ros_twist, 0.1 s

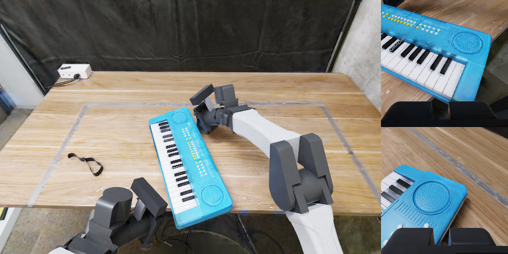R 599 5 24, 53 62 -58, 78 -63 3, 0. L 250 110 18, 56 -58 -59, -71 -70 1, 0. Camera 29 25 621, 69 2 -72, 1 -100 -1

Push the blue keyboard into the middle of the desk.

right_twist: {linear: {x: -0.001, y: 0.006, z: -0.003}, angular: {x: 0.00, y: 0.00, z: 0.00}}
right_gripper: {position: 0.000}
left_twist: {linear: {x: 0.000, y: 0.000, z: 0.000}, angular: {x: 0.00, y: 0.00, z: 0.00}}
left_gripper: {position: 0.000}
